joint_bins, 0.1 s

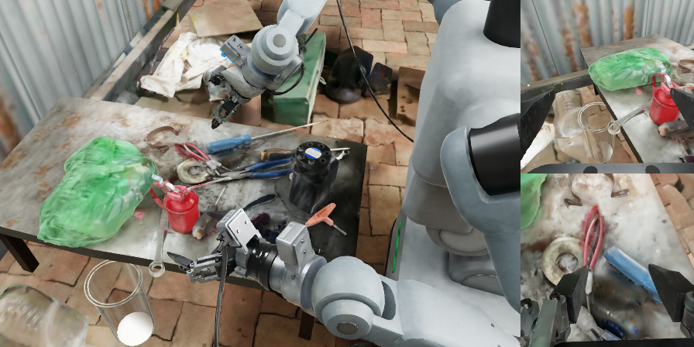R joints -132 -65 88 107 162 11 65, 537 -89 131, 50 -14 -86, -23 -97 2, 59. L joints 98 -62 -73 -135 -37 35 27, 421 331 246, 93 -26 -26, -27 -96 -4, 101. Camera 169 717 859, 21 -66 -72, -95 -31 0

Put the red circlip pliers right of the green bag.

122 119 128 119 127 138 130 107 128 128 128 128 128 128 128 255
